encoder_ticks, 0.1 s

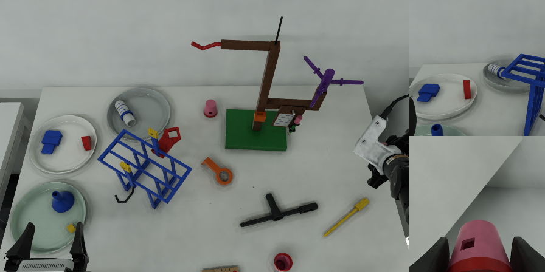R joints -16 86 -50 -5 14 -68, 377 -418 155, 66 -26 -71, 55 -47 69, 41. L joints -2 -1 0 5 9 -7, 185 298 199, 100 1 -8, 1 -100 -2, 89. Camera -12 5 912, 50 0 -87, 0 -100 0
1861,3023,1482,1996,2210,1280,41,2022,2041,2050,2100,2147,1968,89

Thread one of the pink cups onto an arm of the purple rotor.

1873,3060,1445,2007,2008,1307,28,2022,2041,2050,2100,2147,1968,89
